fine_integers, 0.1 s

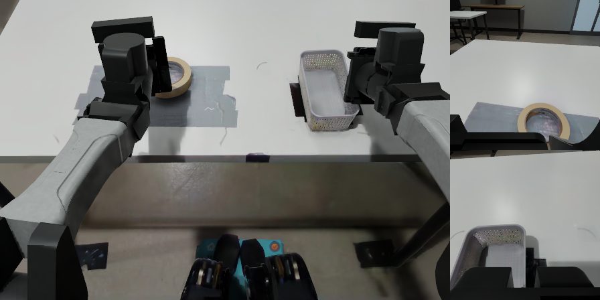R 624 -217 49, 86 7 -50, 4 -100 -7, 1. L 629 198 95, 95 12 -28, 12 -99 1, 60. Camera 71 31 611, 58 1 -81, 0 -100 -1
62446,-21677,4902,-26611,27,-15219,148,62893,19805,9512,-24514,-1571,-18470,6030

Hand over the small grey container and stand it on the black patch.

62564,-22739,4139,-26748,487,-15325,0,62820,20252,6527,-24776,-1754,-17665,6234
